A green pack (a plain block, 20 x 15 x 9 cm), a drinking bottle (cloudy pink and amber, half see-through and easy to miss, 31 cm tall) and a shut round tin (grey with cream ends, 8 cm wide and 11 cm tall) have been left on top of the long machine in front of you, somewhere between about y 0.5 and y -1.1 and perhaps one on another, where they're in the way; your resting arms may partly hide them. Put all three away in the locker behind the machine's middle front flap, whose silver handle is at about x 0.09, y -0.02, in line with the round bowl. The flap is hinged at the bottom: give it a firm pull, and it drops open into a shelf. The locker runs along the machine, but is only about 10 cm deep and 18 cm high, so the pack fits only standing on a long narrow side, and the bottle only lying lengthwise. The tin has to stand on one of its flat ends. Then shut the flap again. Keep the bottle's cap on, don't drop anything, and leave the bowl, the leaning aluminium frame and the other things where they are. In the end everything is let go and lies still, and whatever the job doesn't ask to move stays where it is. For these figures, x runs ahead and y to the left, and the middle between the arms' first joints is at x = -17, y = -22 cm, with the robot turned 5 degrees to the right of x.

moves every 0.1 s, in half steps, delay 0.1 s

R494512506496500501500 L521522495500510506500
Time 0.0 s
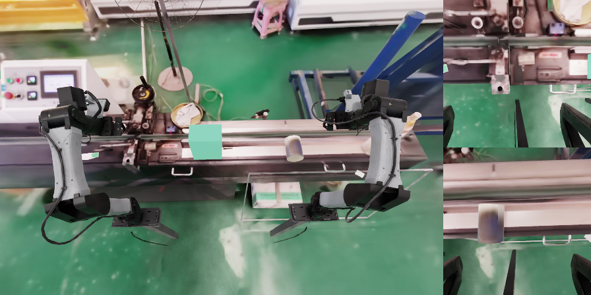C560 R615665370499589545600500500099 L393663365499588547600500502098

R487524510489498503500 L542542491500520511500
R486526512489498503500 L542540488502520513500
R486528512486500503500 L538540487502520516494
R486526509489502503500 L539546488503522520494
R487528510487502504500 L546556486500526520500
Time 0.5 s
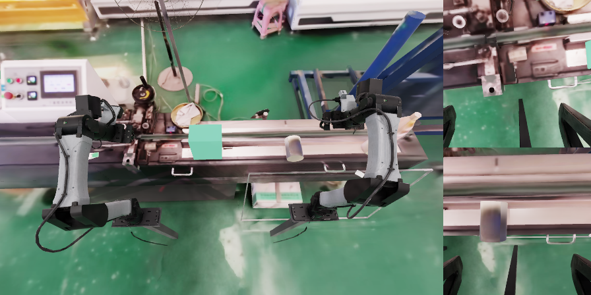C560 R612670373497592539600503502099 L403673363502588547599505487093

R486534512486502503500 L545558485502526521493
R482540513483502503500 L545558485503528523493
R482540513483502503500 L542556485503526523500
R482542513482502505500 L539556485502528524492
R483544512482502505500 L539556485503528525492
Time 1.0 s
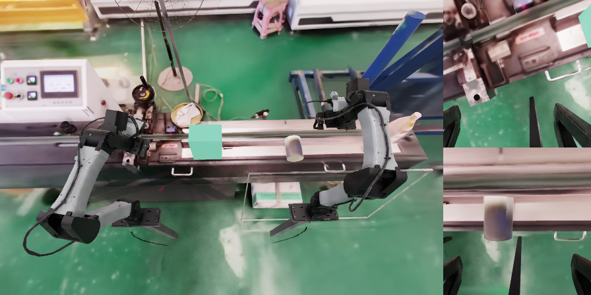C560 R609677375494595529600506502099 L415686360502589546593516466082

R483540512483502503500 L534550488503526523500
R483542509482502505500 L534550488505528524493
R482542510482502505500 L538552489506530525493
R485536507483502503500 L531544491505526521500
R483540506482502505500 L531546491505526524493
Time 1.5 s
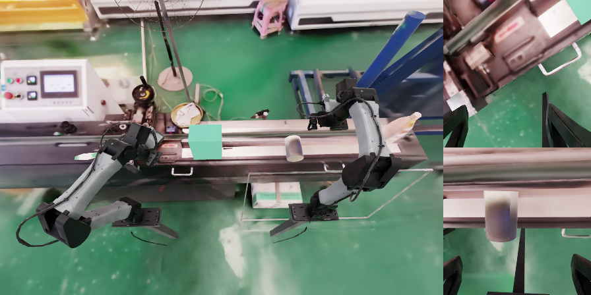C560 R606685378492598517600508501099 L426699356501589546579528446071

R482542507480502506500 L535550492506532525493
R483536506483502506500 L527542492503526523500
R482536505480500506500 L527546490502528524492
R479534505482500507500 L535550489505534524492
R480526506486500506500 L525542491503526523500
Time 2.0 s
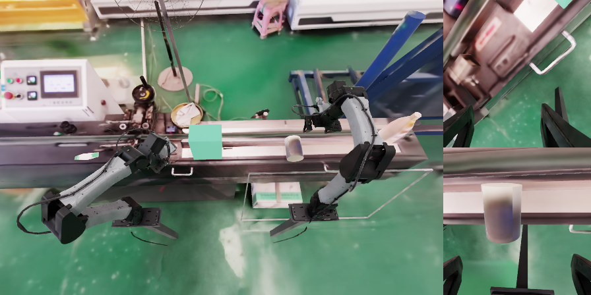C560 R605693379490599505599510500098 L434708354501588548564536432059

R479524510487500507500 L524544487502528524493
R478526509483500509500 L531548488506534525493
R475536512480500509500 L538562481505542530489
R475538515483500509500 L535566475505544532492
R473534513485500507500 L532566475506544531492
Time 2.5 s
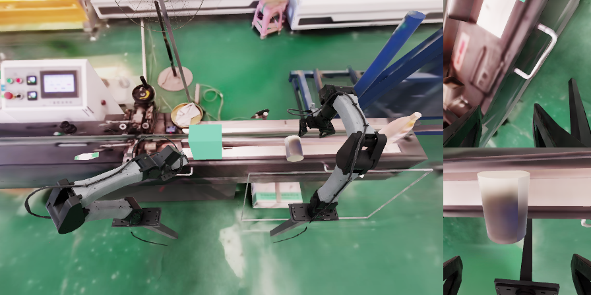C560 R602703379486598489599514499098 L443721348501588548537544418044

R475532512485502507500 L528566477508544532500
R479520510490502507500 L512544487506530525500
R482514510496502504500 L507542493506526523500
R483508509 L508540500509524517500
R485512507500502503500 L506546494507524518500
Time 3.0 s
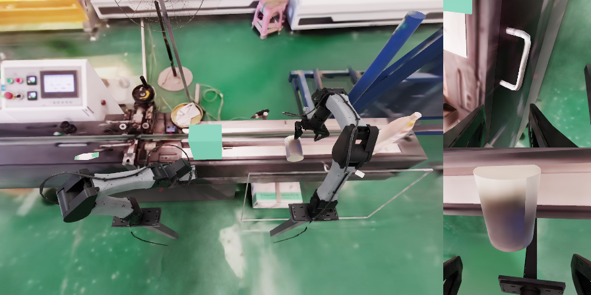C560 R600707379485597482599515498098 L448730346501587550516549414041

R487514504 L500538494505518518500
R489518500496502504500 L499530501504514513500
R487520499496500504500 L499524507504510510500
R487520499 L493522507504508510500
R487518502 L493520507503506508500
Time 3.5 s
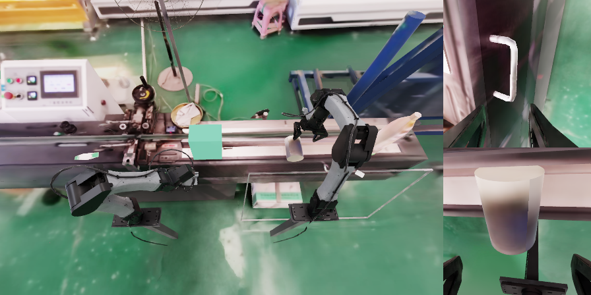C560 R599709379484597481599516497098 L449737345500586551504550414041

R487516502 L493520507504506507500
R489516500496500504500 L495520509504506507500
R487518499494500503500 L493520507503506508500
R489516500 L490516507502504507500
R489514500 L490508507503502506500
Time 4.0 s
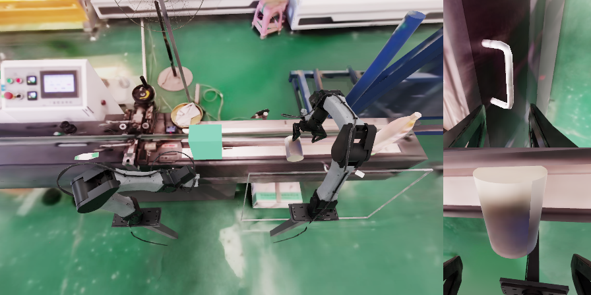C560 R598711379484597480599516498098 L449741345501586551500551414041

R490510502 L492504506
R490508502 L492504506
R490508502 L492504506
R490508502 L492502506
R490508502 L492502506
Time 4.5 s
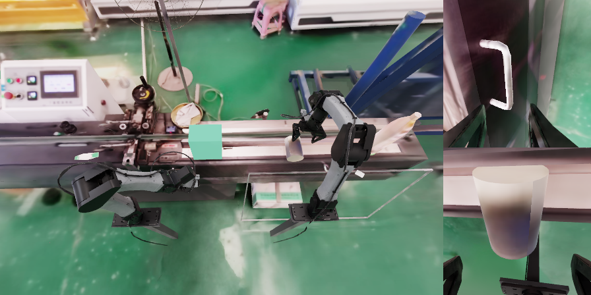C560 R598711379484596479599516498098 L449741345501586551500551414041

R490508502 L493502507
R490508502 L492502506
R493508502 L492502506
R497504500 L493502507
L493502507
L493502507
L493502507
L493502507
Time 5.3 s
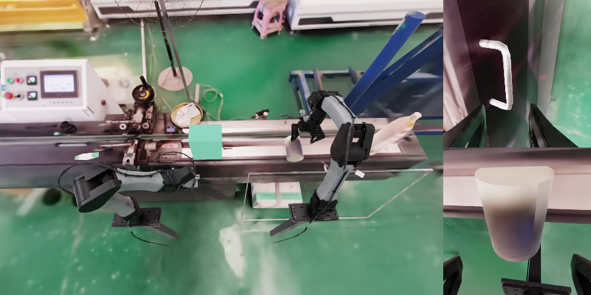C560 R597712379483596479598517497098 L449741345500586551499551414041

L492502506
L493500504
L496500501
hold
hold
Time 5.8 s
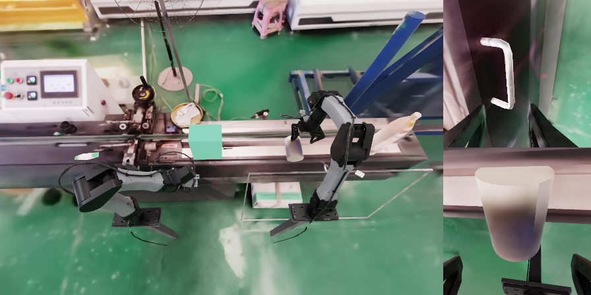C560 R597712379483596479598517497098 L448741346499585552499552415041

L498526517
L498552531
L491566533
L488566524494502506500
L493554519494504503500
L496548516494506503500
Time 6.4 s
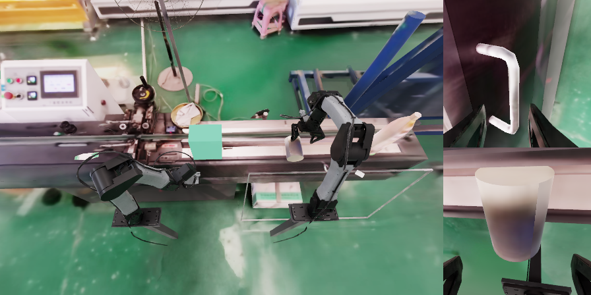C560 R597712379483596479598517497098 L447753354498584554502554416041

L499530504493506502460
L500516497493506502460
L507504496496504499484
L507500501499504499490
L507500501499504499490
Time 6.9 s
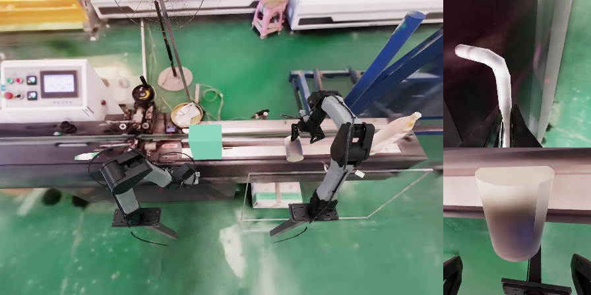C560 R597712379483596479598517497098 L447756354498585553501553415010

L507500501499504499490
L508510477503504500490
L508518455508504500490
L504532432513504501490
L504546409510504501490
L505548408500504500491
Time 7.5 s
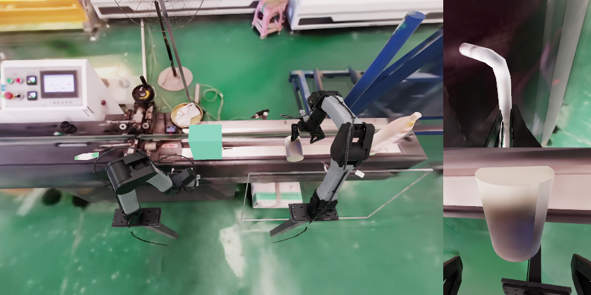C560 R597712379483596479598517497098 L447757351495574567502567426010

L508556402493506496491
L509562404490508493491
L503554425487508496532
L502540449483506498532
L504522473486502497521
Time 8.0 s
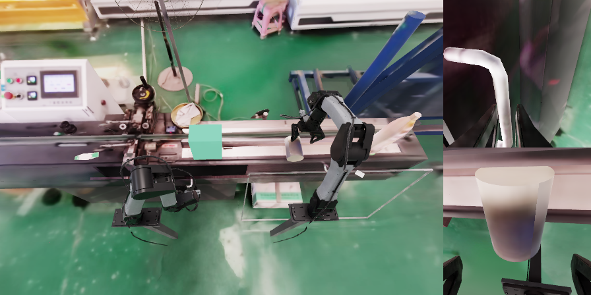C560 R597712379483596479598517497098 L446764339497574567498567426040

L508508486493500496500
L510498498
L509496503
L511476491504498496500
L514456480506498497500
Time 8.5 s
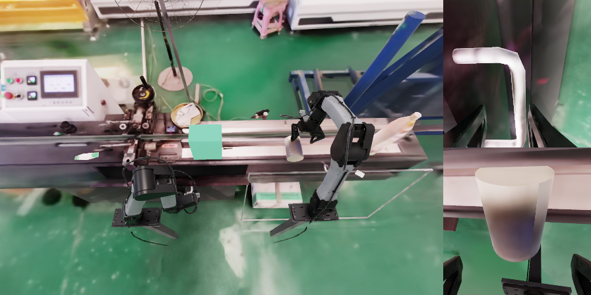C560 R597712379483596479598517497098 L445766335497579562496562421040

L522422477508496491500
L535398481512494484500
L539378494515492478500
L537376494512494476500
L534414496508494477500
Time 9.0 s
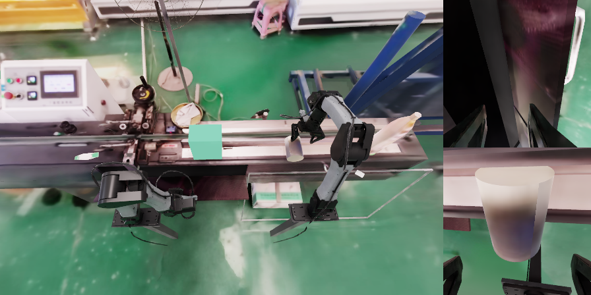C560 R597712379483596479598517497098 L443749330493578563492562422040

L535454501507496479500
L527480501504496487500
L521484498503498491500
L523486500503498491500
L525486499504500490500
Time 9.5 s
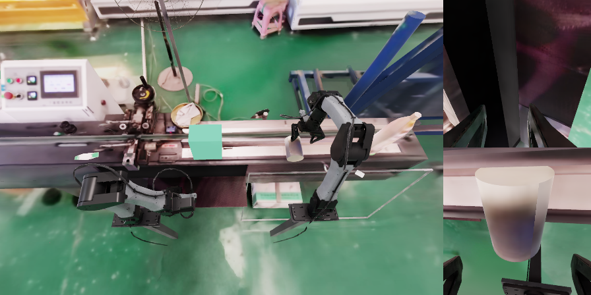C560 R597712379483596479598517497098 L445745330496577564497564423040

L524486501503500491500
L521486498503500491500
L523486500503500491500
L523486500503500491500
L521486498503500491500
L523486500503500491500
L523486500503500491500
L520486500503500491500
L520486500503500491500
L520486500503500491500
L520486500503500491500
L520486500503500491500
L520488500501498493500
L516490501501498493500
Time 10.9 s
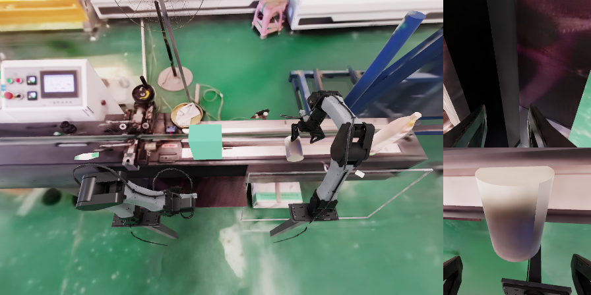C560 R597712379483596479598517497098 L447744330498576565498565424040

L508494500
L503498500
hold
hold
R494526497503502500500
R490552496506504500500
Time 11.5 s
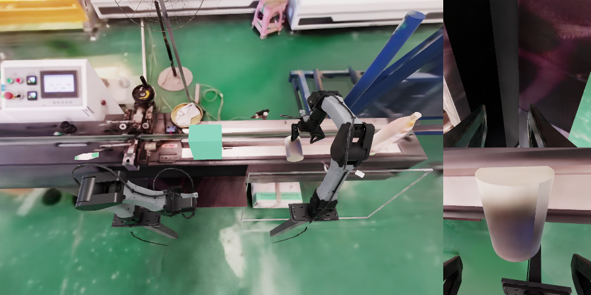C560 R597714380483596480598517497098 L447743330499576565500565424040

R487562488
R484548485503502500500
R484524490
R487516493
R489514497506500500500
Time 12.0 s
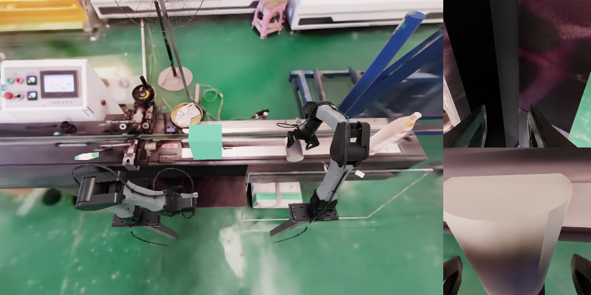C560 R596726378483596480598517496098 L447743330499576565500565424040

R490514496
R489510495
R489508497
R490506499
R491504497
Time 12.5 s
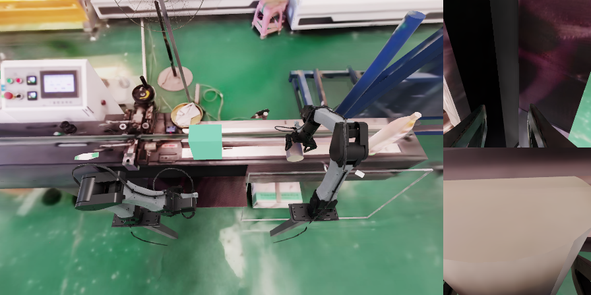C560 R595731377483597481599517496098 L447743330499576565500565424040

R491504497
R491506497
R490506499
R493502499501500501460
R493498499501500501460
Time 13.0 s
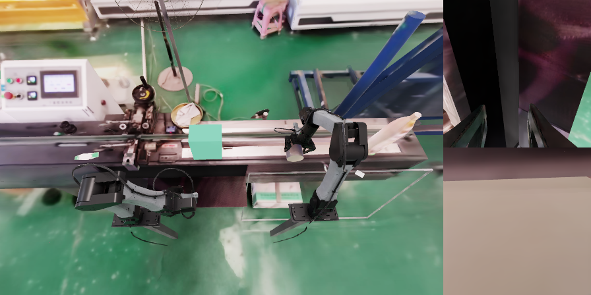C560 R594733376483597481598517495080 L447743330499576565500565424040

R496496501503500500460
R496496501503500500460
R494496500503500500460
R496496501
R494496500
R494496500
R496496501
R496496501
R494496500
R494496500
R496496501
R496496501
R496496501
R494496500
R494496500
R496496501
R496496501
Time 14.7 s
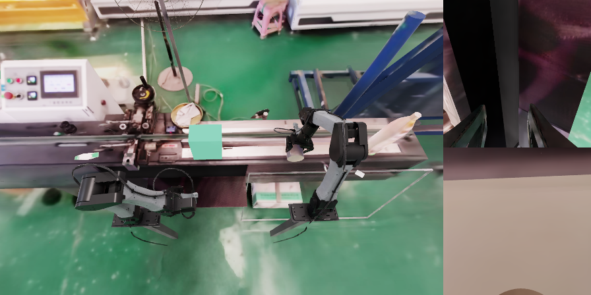C560 R594733376483597482598517495081 L447743330499576565500565424040

R496496501
R496496501
R496496501
R496496501
R497496500
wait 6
R499470499 L507484513497500494500
R497442494501500501490 L513468524493500487500
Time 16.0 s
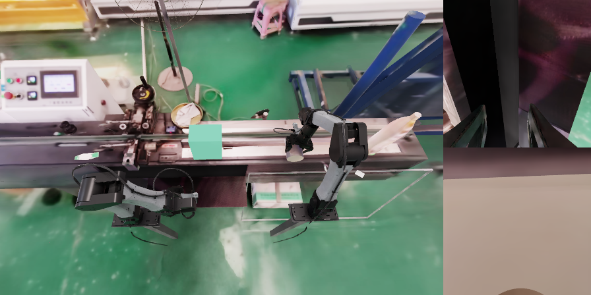C560 R593733376483597482598517496081 L448743330500576565501565424040

R484420490508498500490 L516460529491502483500
R470408499517498497490 L512464528488504486500
R463412504520496497490 L507476521487508490500
R452430498523498494490 L507478521487510490500
R443448495527498490490 L509478522487510488500
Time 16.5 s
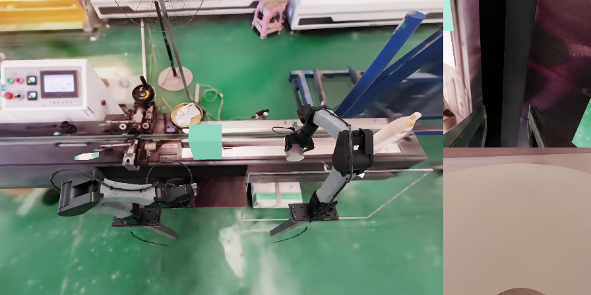C560 R587720371484598486599516500081 L450734337509577563511562422040

R435458484528498488490 L513474524487512485500
R459474485520502488490 L513482515488512489500
R463484481520506491490 L516482515490514487500
R457486478524506492490 L515482520491514486500
R443482467528502494490 L513476524493514482500
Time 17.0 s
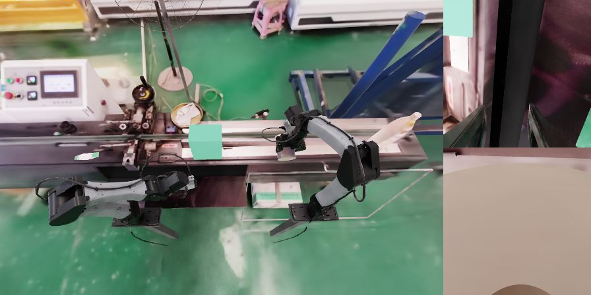C560 R573714366488599502599512508081 L450728342517578560516558420040

R464482482521506495490 L514484514493514487500
R467494485524506495490 L516484512493516485540
R457506484528506497490 L516482518493516482540
R447508474530502498490 L515476522493516479523
R446512476531504499490 L517480519493518479505
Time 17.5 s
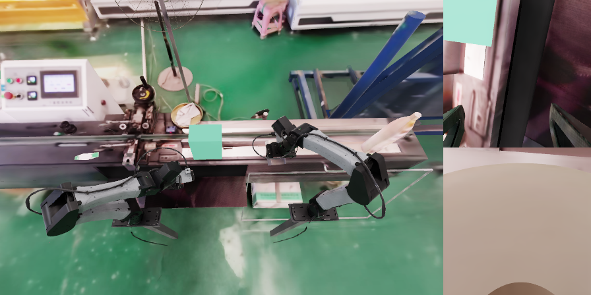C560 R559714358485597519598512516081 L450724347527577558520555419082

R449520481531504499490 L520480519493520479500
R450528480531504499490 L523480519494520477500
R456536480532506498490 L524480518494520477514
R460538481534506499490 L526482516495520476514
R461540482535506501490 L526482516494520475507
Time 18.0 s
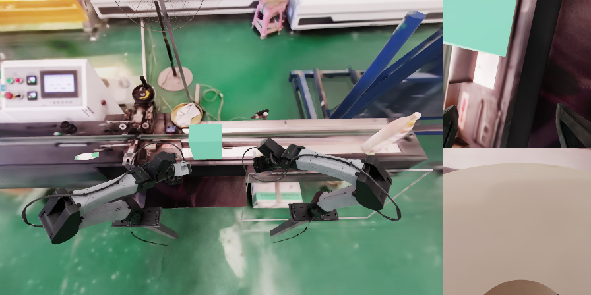C560 R544722349477590538596514526081 L452720353540573555524550417097

R482526496527508498490 L521490509493518482500
R483532498527508498490 L521492509493518482500
R473544496531506499490 L524488515494516477500
R467554488532502498490 L522486518495516476500
R469558489535502498490 L522486518492516473500
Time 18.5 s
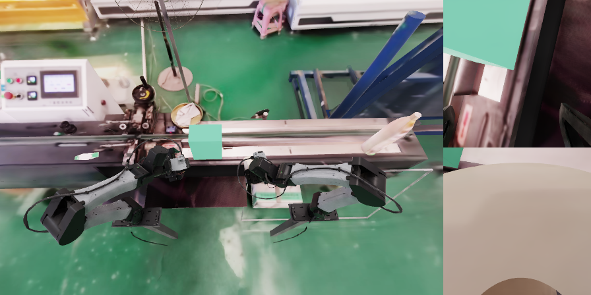C560 R535729344469581549593516532081 L453718357549569553527545415097

R463552498541502501490 L523486519491518472500
R476540505535504498490 L522488515492518476500
R478542512537506496490 L522486515492518473500
R465544519541506501490 L519486518494518469500
R478536517535506495490 L516488512494516475500
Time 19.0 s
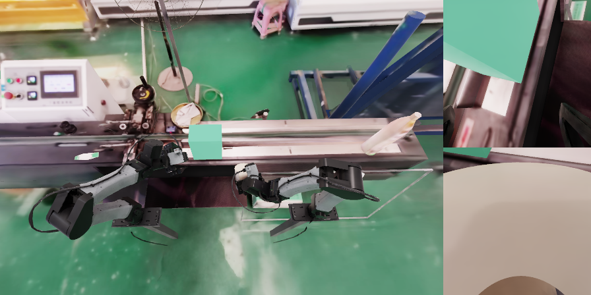C560 R522738341458565563590520540081 L454716363560563549531538413097

R488548521537508488490 L514490511492518473500
R475546532544508495490 L514486517494518469500
R482540527535508492490 L513486512494516475500
R489550531538510487490 L510488507492518473500
R475546540541510495490 L507486513492518470500
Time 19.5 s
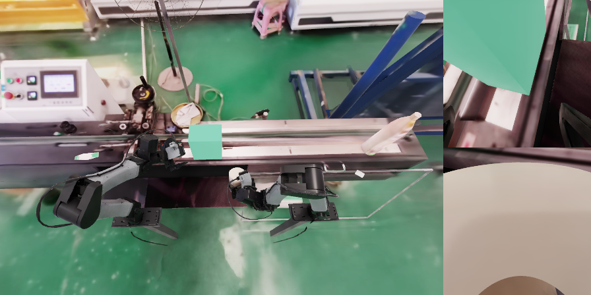C560 R518748342457553573589513543081 L455715367570556544532531410097

R481542534535510492490 L504490510492516473500
R508558532534514485490 L504490504492516473500
R511558535538518492490 L503488506494516472500
R512564534537518491490 L500490508494514472500
R526574539531526485490 L497490506492516470500
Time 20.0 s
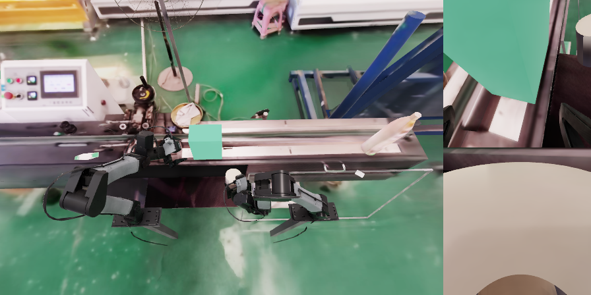C560 R514761346458538583590509542081 L453714372579546541533525409097

R528570549528534488490 L496488504491516469500
R525564552525536494490 L496488504492516470500
R527556567523544494490 L493488502492518468500
R527548584520550494490 L489488503491518466500
R527528576517544497490 L490492499491516472500
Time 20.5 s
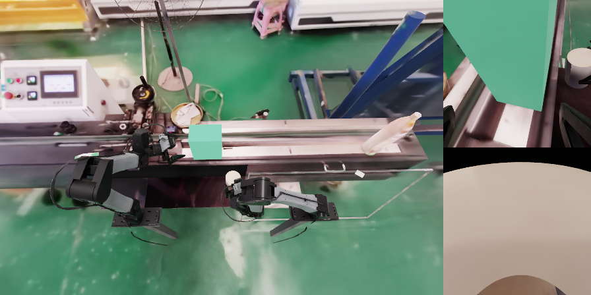C560 R514774354474529592596501527081 L451713376586535537532518407097

R530518576514544500490 L490492496492518470500
R531518577513546498490 L487490496495518468500
R529518586513548501490 L483494495492518468500
R531512588513546504490 L486498489489520468500
R531510560511534503490 L490498485490518476500
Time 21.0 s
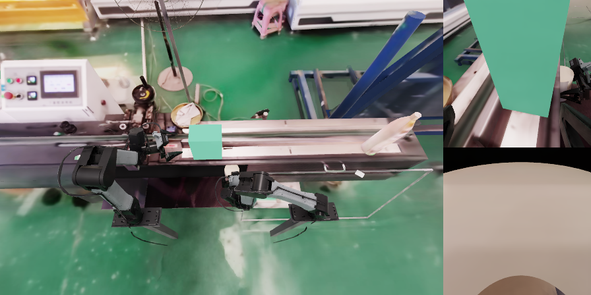C560 R514777368495525597600500506081 L448712379592520533530514406097

R532512553511530500490 L497502480488516480500
R531518549508528497490 L501500482493514485500
R531518546507526496490 L500504483491512486500
R532520542508524497490 L501508482490512487500
R529522533507522496490 L504508482490510490500
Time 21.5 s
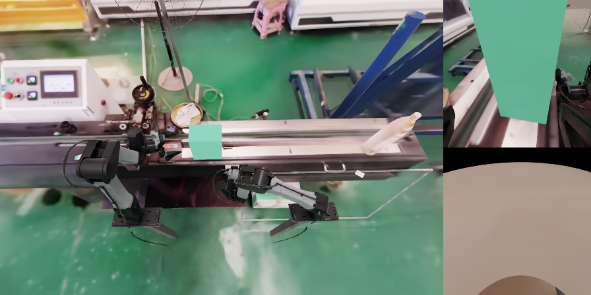C560 R515778376504524597600501495081 L448711379595513528527511404097

R530528529506520494490 L502512480490510490500
R530522526507518496490 L502510480491510492500
R529520525507518496490 L507514476490510493500
R529522522506516494490 L509514476491510495500
R529524522506516494490 L509514476491508495500
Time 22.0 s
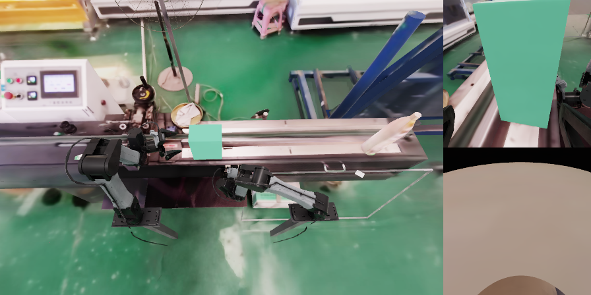C560 R516781379508524597600500492081 L448710380595510528527511404097

R529524522506516494490 L511518474490508496500
R529520519506514494490 L509520473487508496500
R529514516507514496490 L505522474489508497500
R526510514507514496490 L504522476490508496500
R524510512506514497490 L504522476491506497500
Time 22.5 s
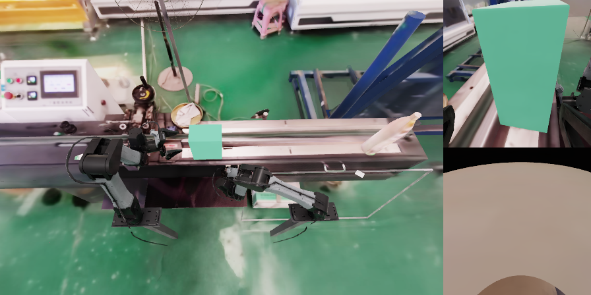C560 R516783380509525597600499491081 L449710380596509527527510404097

R524508512506512497490 L502522474490506499500
R526506514507512498490 L502520474490508499500
R524506512507512496490 L502518474491508497500
R527508512506512494490 L502516477494506497500
R527508512506512494490 L502516477494506497500
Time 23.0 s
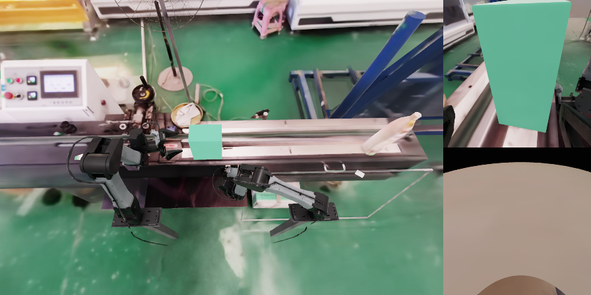C560 R516783380509525596600500491081 L449710380596509527527510404097

R527508512506512494490 L502520474490508499500
R527508512506512494490 L502522474490508499500
R527508512506512494490 L502520474493508499500
R527508512506512494490 L502516477496508499500
R523508511506512494490 L502516477496508499500
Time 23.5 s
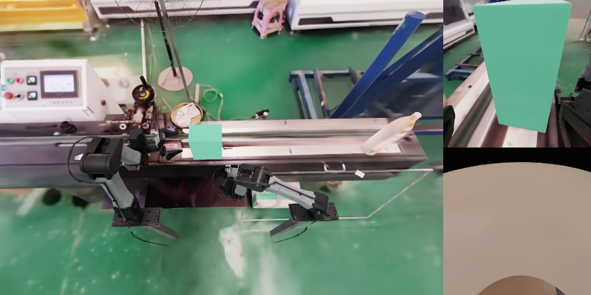C560 R517784381511524596599499489081 L449710379596509527527508404097

R517506505504508496490 L502516477496508499500
R508504500 L502516477496508499500
R506504500 L502516477496508499500
R506504500 L502516477496506499500
R506506500 L501512482497506500500
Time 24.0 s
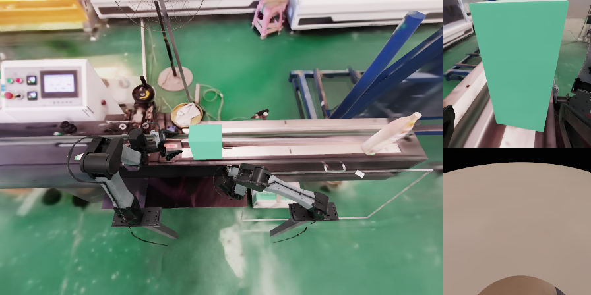C560 R519784382514522597599498486081 L449712378596510526525506403097

R506506500 L501506490
R506504500 L501502493
R504504499 L501498496
R506506500 L501498496
R504506499 L500500497
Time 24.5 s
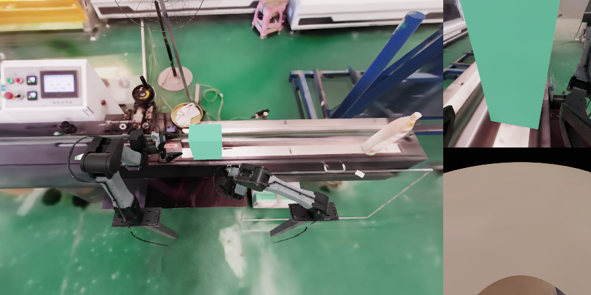C560 R519784382514522597599498486081 L450712377597510524524506403097

R504506499 L500498497
R503504500 L518504493
R503504500 L535508492503500500500
R503504500 L547512492
R503506500 L542518499492494500500
R503506500 L531514505492490500500
R503506500 L523512514492490500500
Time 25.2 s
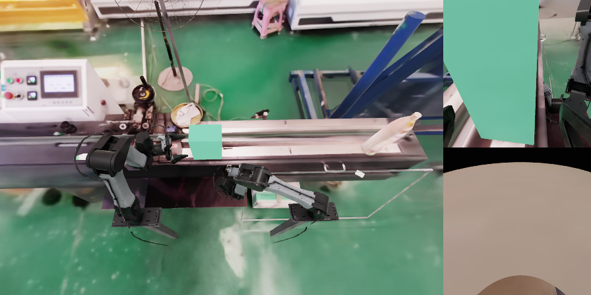C560 R519784382515522597599498485081 L459713374597509521520510403097

R503504500 L517508519492490500500
R503504500 L515506522494492500500
R503504500 L513498527497492500500
R503504500 L511494532500494500500
R504506499 L508490535503494500500
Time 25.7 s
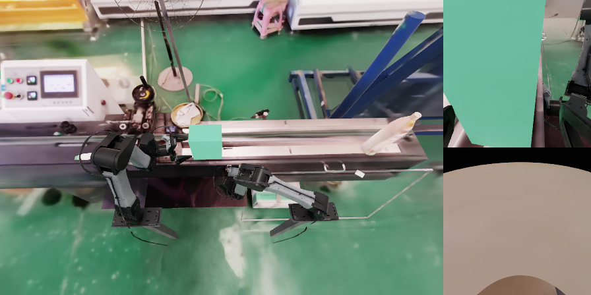C560 R519784382515521597599498485081 L462715376597510522521507403097

R503504500 L505494535500494500500
R503504500 L503494528
R503504500 L502496524
R503504500 L502496518
R503504500 L500496517
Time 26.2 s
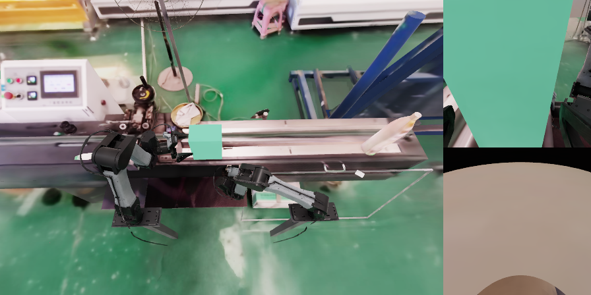C560 R519784382515521597599498485081 L462715378597510523522507403097

R503504500 L500494517
R503504500 L500494517
R503504500 L500494517
R501504499 L500494517
R501504499 L500494517
R501504499 L500496514
R501504499 L500496511
R501504499 L500496511
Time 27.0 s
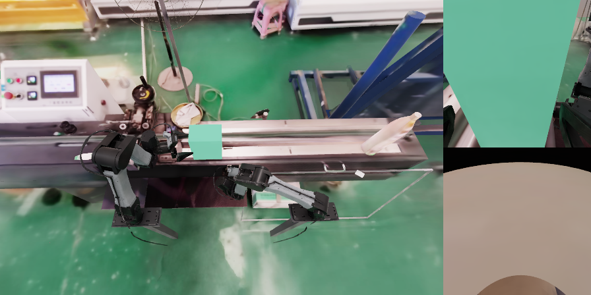C560 R519784382515521597599498485081 L462715379597510523522507403097

R501504499 L500498511
R501504499 L500498511
R501504499 L500498511
R501504499 L500496511
R501504499 L500496511
R501504499 L500498508
R501504499 L500498506
R501504499 L500498506
R501504499 L500498506
L500498506
L500498506
L500498506
L501498504
